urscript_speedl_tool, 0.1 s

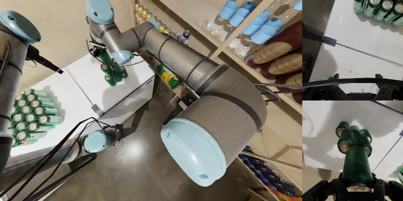R -301 432 432, -50 82 29, -52 -1 -86, 64. L -562 463 321, 0 100 0, -87 0 50, 87. Camera 768, 3 96 27, 100 -3 0

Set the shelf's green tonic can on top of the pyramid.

speedl(in_tool([0.007, 0.002, 0.008, 0.00, 0.00, 0.00]), a=5) # right
rq_move(188) # right
speedl(in_tool([0.000, 0.000, 0.000, 0.00, 0.00, 0.00]), a=5) # left
rq_move(1) # left
